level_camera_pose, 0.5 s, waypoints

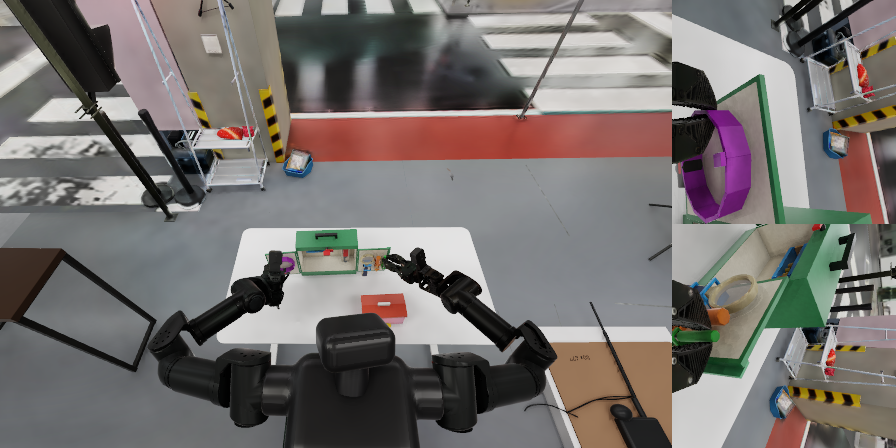R 186 1083 656, -60 42 68, 75 0 66, 11. L -300 1102 638, -26 60 75, 96 26 12, 4. Camera 1263, -2 79 62, 100 2 0
R546771414440542568575500566011 L425775409474560575596526512004

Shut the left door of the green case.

R546771414440542568575500566026 L425775409474560575596526512016
